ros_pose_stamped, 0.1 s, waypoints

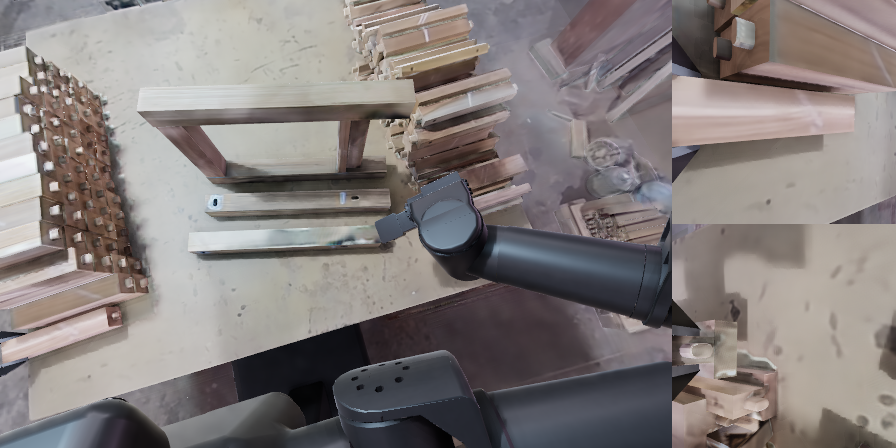R 257 -504 101, 3 -49 -87, 100 6 0, 20. L 235 483 35, 6 -70 -71, -100 -7 -1, 45. Camera 149 -201 725, 24 -8 -97, -27 -96 1
right_pose: {position: {x: 0.2573, y: -0.5041, z: 0.1013}, orientation: {x: 0.664, y: 0.704, z: -0.172, w: 0.183}}
right_gripper: {position: 0.0198}
left_pose: {position: {x: 0.2350, y: 0.4833, z: 0.0349}, orientation: {x: 0.674, y: -0.633, z: 0.282, w: 0.255}}
left_gripper: {position: 0.0447}

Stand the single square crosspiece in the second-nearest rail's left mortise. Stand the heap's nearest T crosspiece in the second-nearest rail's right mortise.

right_pose: {position: {x: 0.2574, y: -0.5042, z: 0.1014}, orientation: {x: 0.664, y: 0.704, z: -0.172, w: 0.183}}
right_gripper: {position: 0.0000}
left_pose: {position: {x: 0.2349, y: 0.4814, z: 0.0405}, orientation: {x: 0.668, y: -0.637, z: 0.289, w: 0.253}}
left_gripper: {position: 0.0000}
